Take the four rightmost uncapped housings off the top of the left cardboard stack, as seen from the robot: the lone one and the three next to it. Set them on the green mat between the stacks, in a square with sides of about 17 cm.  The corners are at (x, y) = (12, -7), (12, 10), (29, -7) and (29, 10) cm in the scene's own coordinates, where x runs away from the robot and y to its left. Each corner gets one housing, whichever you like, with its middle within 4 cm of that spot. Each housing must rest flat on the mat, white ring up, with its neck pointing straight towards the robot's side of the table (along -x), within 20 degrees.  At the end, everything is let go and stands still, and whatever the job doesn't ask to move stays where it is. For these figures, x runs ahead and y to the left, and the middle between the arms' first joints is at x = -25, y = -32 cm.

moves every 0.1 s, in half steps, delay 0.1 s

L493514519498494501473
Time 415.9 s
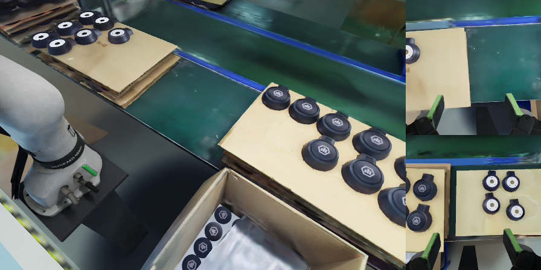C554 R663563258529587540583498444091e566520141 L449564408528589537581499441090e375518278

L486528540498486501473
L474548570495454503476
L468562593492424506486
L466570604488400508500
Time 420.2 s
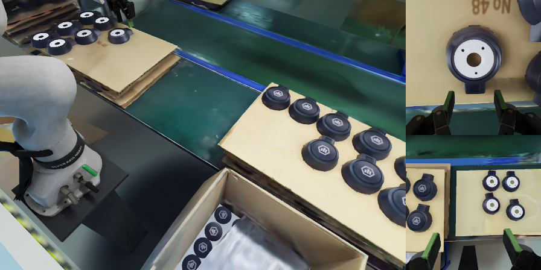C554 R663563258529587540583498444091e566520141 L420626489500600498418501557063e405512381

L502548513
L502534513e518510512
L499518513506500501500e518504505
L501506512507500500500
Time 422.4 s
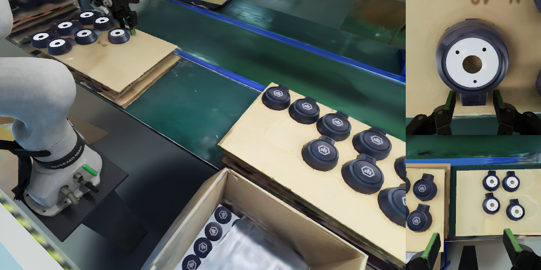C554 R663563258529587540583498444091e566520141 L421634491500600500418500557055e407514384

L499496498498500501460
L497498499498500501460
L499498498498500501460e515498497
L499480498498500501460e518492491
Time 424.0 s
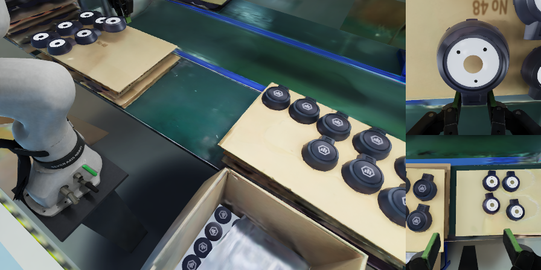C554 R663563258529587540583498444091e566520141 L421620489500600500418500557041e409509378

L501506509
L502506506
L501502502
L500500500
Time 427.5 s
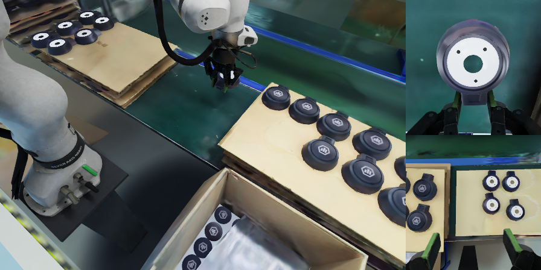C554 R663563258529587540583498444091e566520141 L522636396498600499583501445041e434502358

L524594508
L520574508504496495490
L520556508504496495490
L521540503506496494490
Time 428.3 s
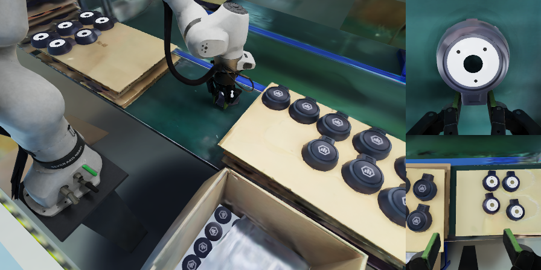C554 R663563258529587540583498444091e566520141 L523654396497600498582501442041e442512368

L516514502506498494490
L516510502504496495490
L516508499504496495490
L516506499504496495490
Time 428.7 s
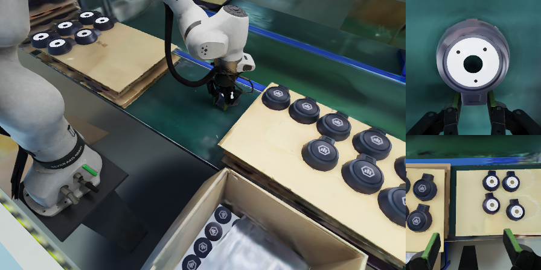C554 R663563258529587540583498444091e566520141 L524656397497600498581501442041e443512369

L514506500504496495490
L513506498504496495490
L513506498504496495490
L513504498504498495490
L509502499
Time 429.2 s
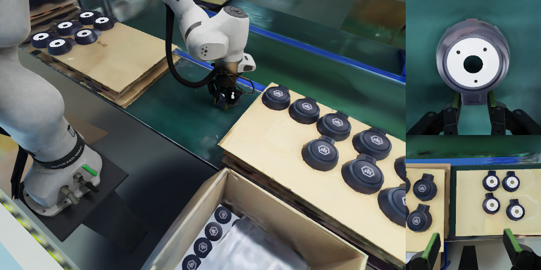C554 R663563258529587540583498444091e566520141 L525656397498600499582501443041e443513369

hold
hold
hold
hold
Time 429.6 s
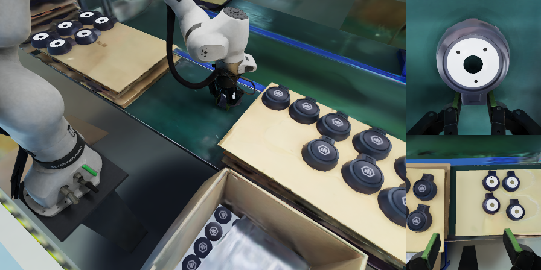C554 R663563258529587540583498444091e566520141 L526657397500600500582500443041e443513370

L497500499
L494500499
L494498499500500500522
L494498499500500500522
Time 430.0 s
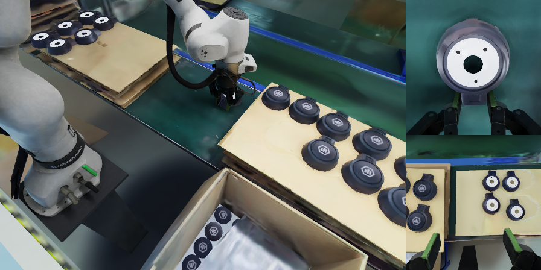C554 R663563258529587540583498444091e566520141 L526657397500600500582500443041e443513370

L494496499500500500522
L496494498500500500515
L496468498500500500505
L496442498
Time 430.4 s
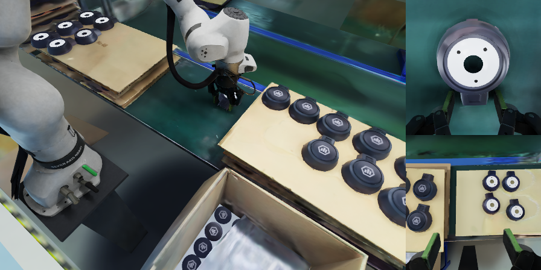C554 R663563258529587540583498444091e566520141 L526657397500600500582500443063e443513370

L478396514500498500500
L456358527498496501500
L411354561498476504500
L373366584499456506500
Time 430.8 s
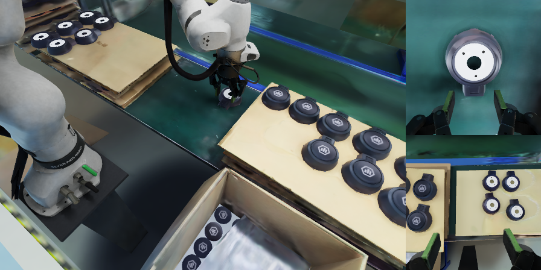C554 R663563258529587540583498444091e566520141 L527645400502600501585498447063e439508365

L347394599496430505500
L340414599495412503500
L340432599495400503500
L346442597495394503500
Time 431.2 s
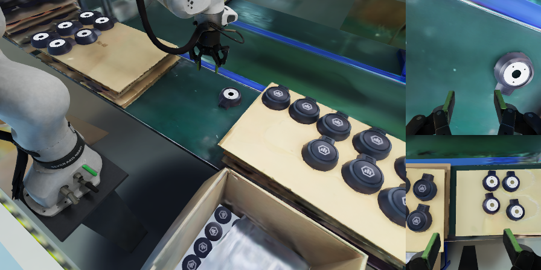C554 R663563258529587540583498444091e566520141 L508629419502600502598499481063e428500357

L352454595494392502500
L356464595494390502500
L359476598493388500500
L364484602492388498500
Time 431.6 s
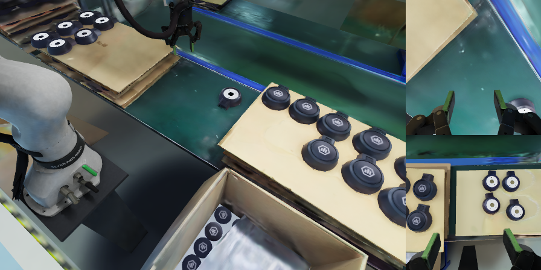C554 R663563258529587540583498444091e566520141 L484623438500600503593499537063e422498355

L369488606493388497500
L375494611492388496500
L379500614492388496500
L382504619489390495500
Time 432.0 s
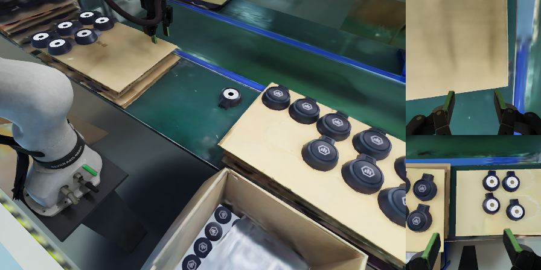C554 R663563258529587540583498444091e566520141 L461621456499600505557497582063e417499359

L381506622489390495500
L382506626491390494500e495546587
L383508628491388494500e497554590
L384508629491388494500
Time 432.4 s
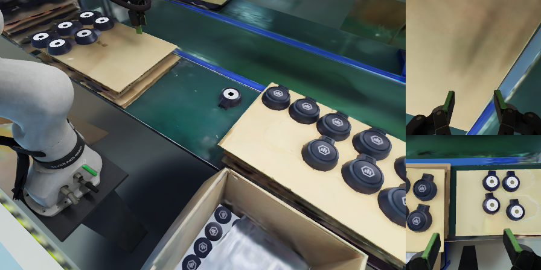C554 R663563258529587540583498444091e566520141 L439621475498600504501496600063e415503368

L390508630492390496500
L392508634494390494500
L391510637494398494500
L390510638493406493500
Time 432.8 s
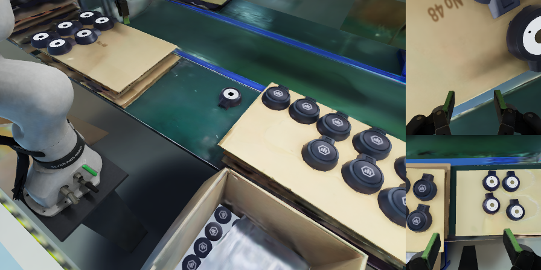C554 R663563258529587540583498444091e566520141 L417621494497600504446495584063e413511380

L401512623493432493500
L417512610493454493500
L444512585493476493500
L464510565493488493500
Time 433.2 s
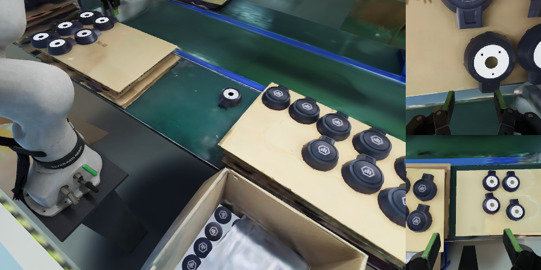C554 R663563258529587540583498444091e566520141 L400621511496600503420495560063e410523392

L486508540494496492500
L499506524494498492500
L507504510494498492500
L508502502494500492500
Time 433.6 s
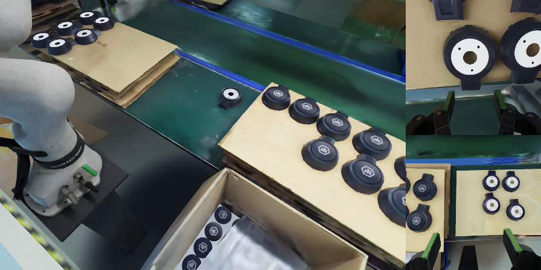C554 R663563258529587540583498444091e566520141 L396622517496600503418495557063e408531398

L509500496494500492500
L508500494494500492500
L507502496494500492500
L503502498497502495500
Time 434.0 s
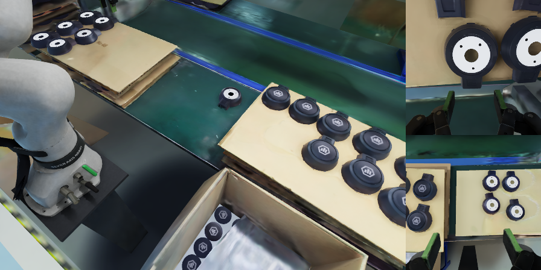C554 R663563258529587540583498444091e566520141 L396622517498600501418497557063e408532399

L503504501
L503502501
hold
hold
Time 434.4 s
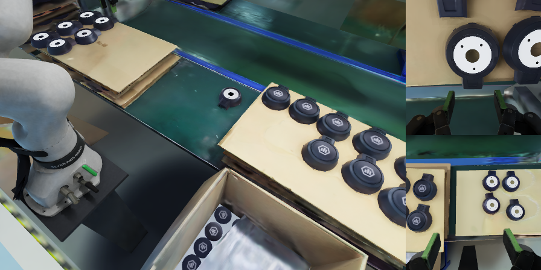C554 R663563258529587540583498444091e566520141 L397623517499600500417499556063e407533399

hold
hold
hold
hold
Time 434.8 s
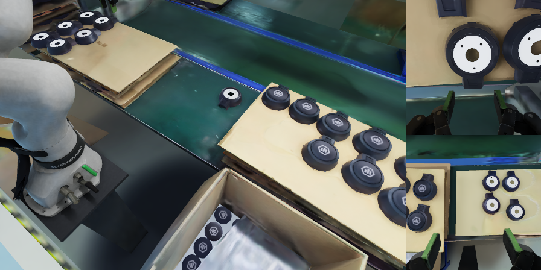C554 R663563258529587540583498444091e566520141 L397623517500600500418500557063e407533399

L501516497
L503534498499502498500
L503550498
L502560499
L499554503
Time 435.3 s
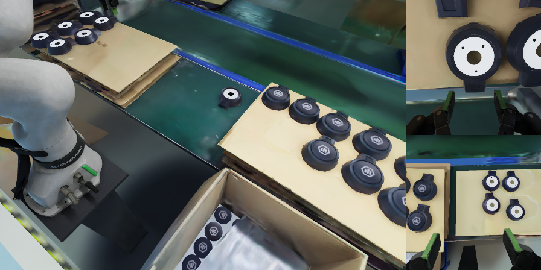C554 R663563258529587540583498444091e566520141 L397626517500600498419501558063e407535400

L499544506
L500532507
L500524507
L499514506
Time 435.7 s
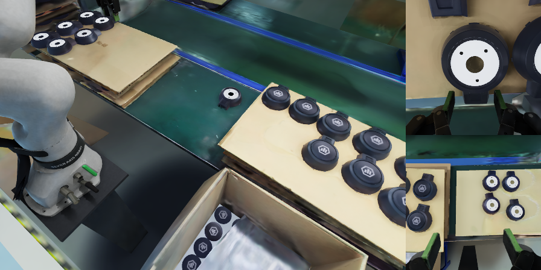C554 R663563258529587540583498444091e566520141 L397632516501600497419502558063e407537401

L499510506
L499508506
L499506506
L499506506
L499506506
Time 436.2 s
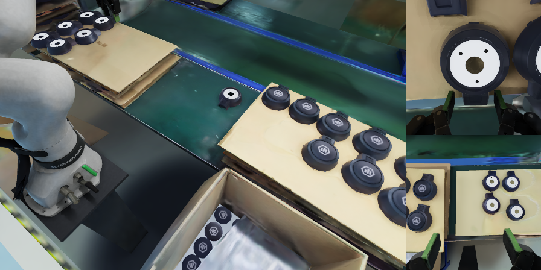C554 R663563258529587540583498444091e566520141 L397633517500600498419502558063e407537402

L499508503
L499506498
L501502497
L501498497
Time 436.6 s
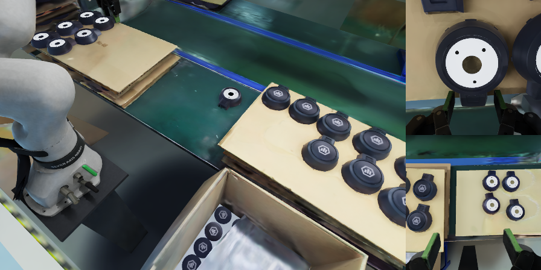C554 R663563258529587540583498444091e566520141 L397634518500600500419500558063e407537402

L501496497
L501494497
L502494496
L502494496500502500460
L502494496500502500460
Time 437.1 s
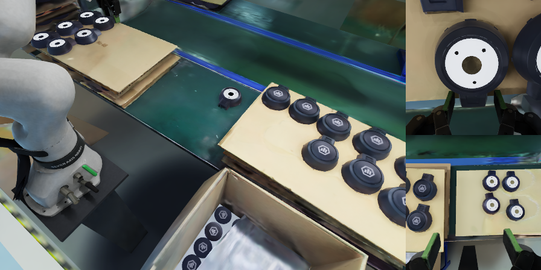C554 R663563258529587540583498444091e566520141 L397634518500600500419500558061e407537401

L501496497500500500460
L501496497500500500460
L499498498500500500460
L500498500500500500460
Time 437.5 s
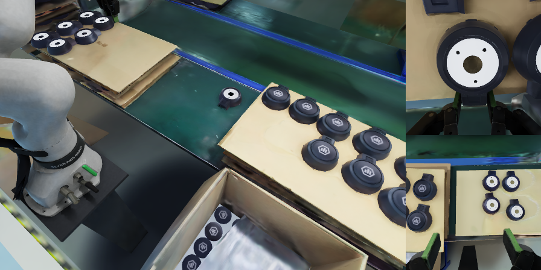C554 R663563258529587540583498444091e566520141 L397634517501600500419501559041e407536401

L500480500501500502460
L500462500
L500442500
L501430497
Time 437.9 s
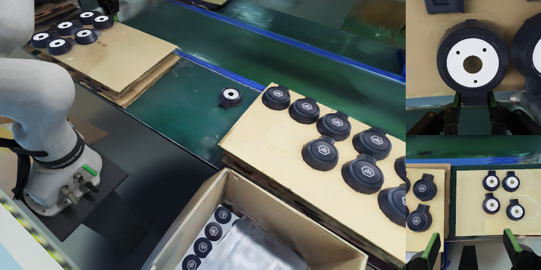C554 R663563258529587540583498444091e566520141 L397631518501600501419500559041e407535400

L500438493
L499448491494500502490
L497470492494500502490
L496486493494500502490
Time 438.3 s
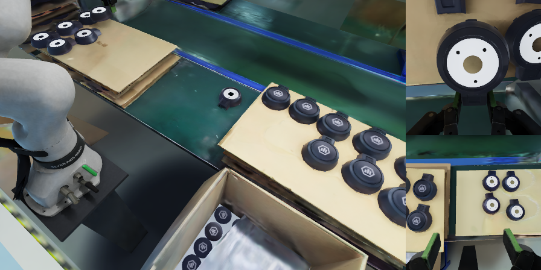C554 R663563258529587540583498444091e566520141 L398622518501600502419500559041e407532398

L495496496495500503490
L495500496495500503490
L495500496495500503490
L495500496495500503490
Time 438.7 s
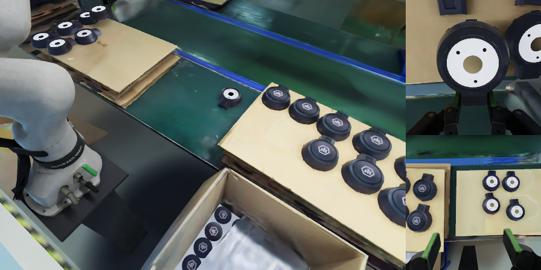C554 R663563258529587540583498444091e566520141 L398621517501600502419500559041e407531398

L494498499
L495498503
L494498506
L494502506
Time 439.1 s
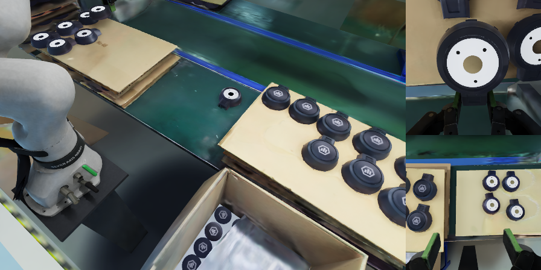C554 R663563258529587540583498444091e566520141 L398621516501600500419501559041e407531398

L497504507
L499506506
L501506504
hold
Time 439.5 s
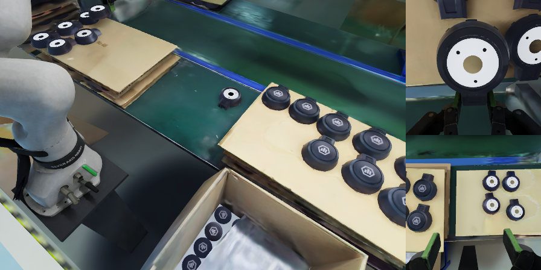C554 R663563258529587540583498444091e566520141 L397621517500600500419500559041e407532399

hold
hold
hold
hold
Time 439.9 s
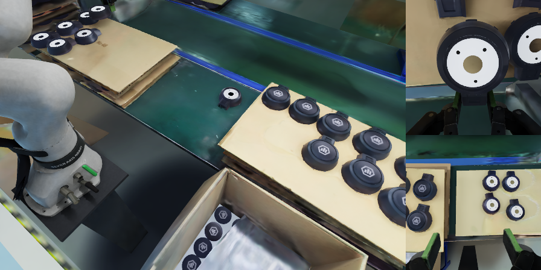C554 R663563258529587540583498444091e566520141 L397621517500600500419500559041e407533399

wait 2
L517498479500502500490
L537498461500506500490
L570500425500534500490
L597498393500562500490
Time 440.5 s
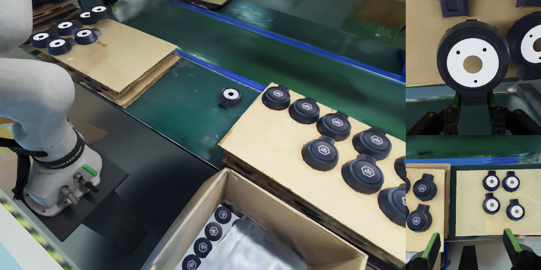C554 R663563258529587540583498444091e566520141 L399622516499600499421500561041e408531398

L613494370501590497490
L616492356502608496490
L613492351502616496490
L606492348504620495490
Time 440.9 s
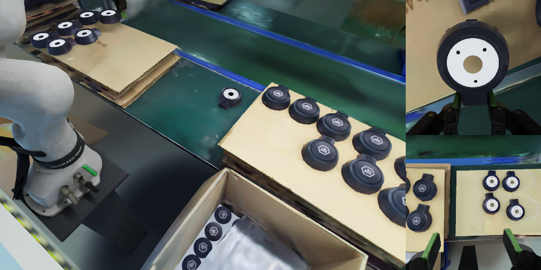C554 R663563258529587540583498444091e566520141 L416622503499600498452501588041e413520390

L604494350504622495490
L603494351505622497490
L602496353505624497490
L602496356505624497490
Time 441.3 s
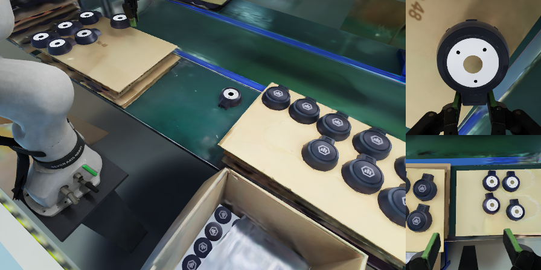C554 R663563258529587540583498444091e566520141 L434622485499600497510503599041e414509378

L601496359505624497490
L599496363507622496490
L598496366507622496490
L598494368507622496490
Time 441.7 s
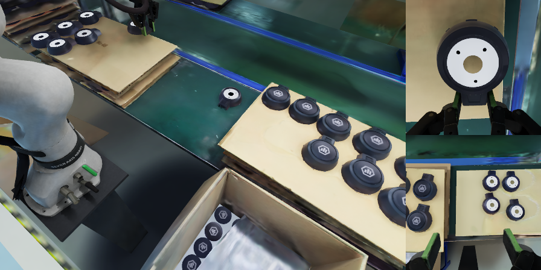C554 R663563258529587540583498444091e566520141 L451622466499600496565503576041e416503368

L596494370507624496490
L595496372507624496490
L594496373507622496490
L595498375507622496490
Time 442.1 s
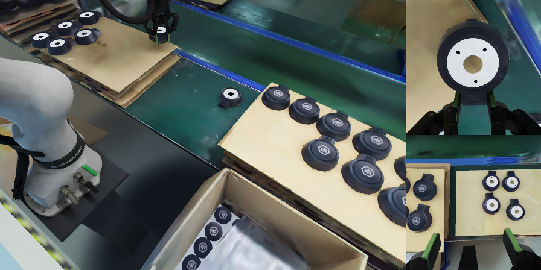C554 R663563258529587540583498444091e566520141 L468622448499600496597502524041e419499359

L595510375507620496490
L596522377506620494490
L581564394506596494490
L564600412504572495490
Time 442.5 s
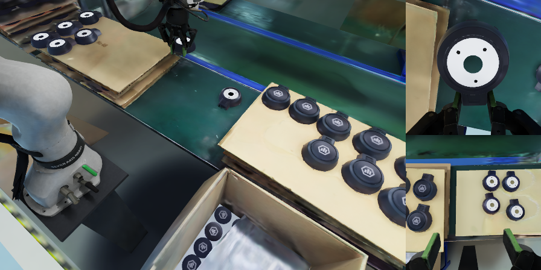C554 R663563258529587540583498444091e566520141 L485624431498600498594501466041e422497353

L535620444504544495490
L518628469501526494490
L507614488501514494490
L502596496501508494490e531532554
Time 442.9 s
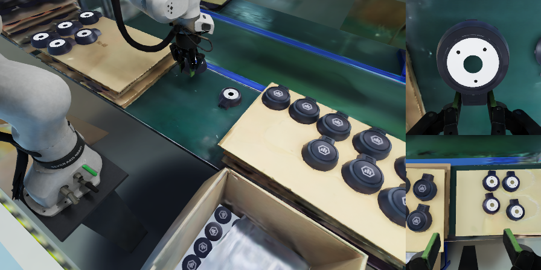C554 R663563258529587540583498444091e566520141 L491639422498600499583501445041e426500358

L505574497501504494490e528526539
L508556494
L511538495504504495490
L509530499504502495490
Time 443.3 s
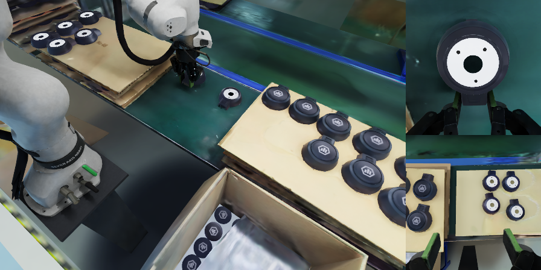C554 R663563258529587540583498444091e566520141 L490651421498600498582500443041e429504366

L510524501
L510520501
L510518501
L512514499
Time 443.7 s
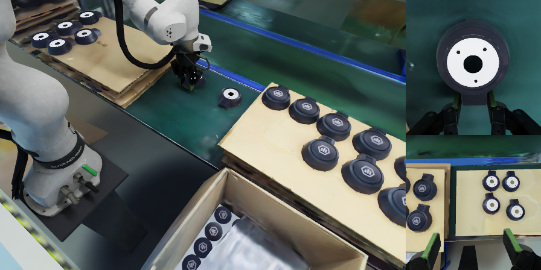C554 R663563258529587540583498444091e566520141 L490654421498600498582500443041e430506368

L512510499
L512506499
L509504499
L509502499
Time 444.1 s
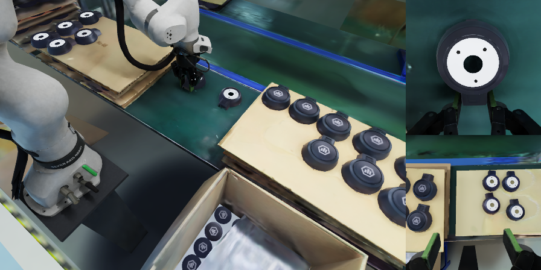C554 R663563258529587540583498444091e566520141 L490656421499600498582500443041e431507369

L506502498
L502502496
L499502496
L497502495
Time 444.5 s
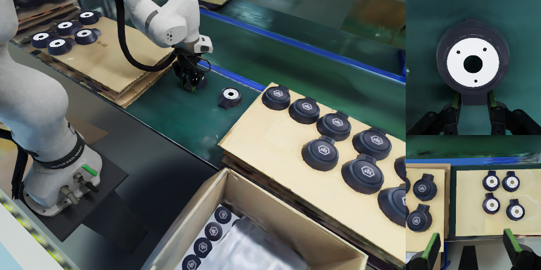C554 R663563258529587540583498444091e566520141 L492656422500600499582499443041e431507369

L495500496
L495500496
L496498498
hold
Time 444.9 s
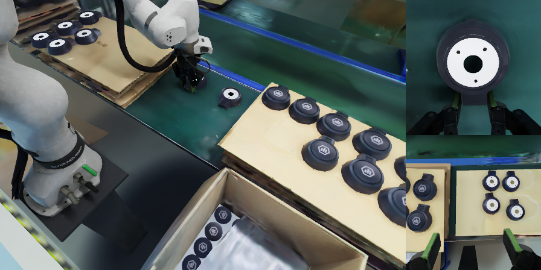C554 R663563258529587540583498444091e566520141 L491656421501600500582499443041e431507369

hold
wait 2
L499496498501500502522
L499494498501500502522
L499494498500500500522
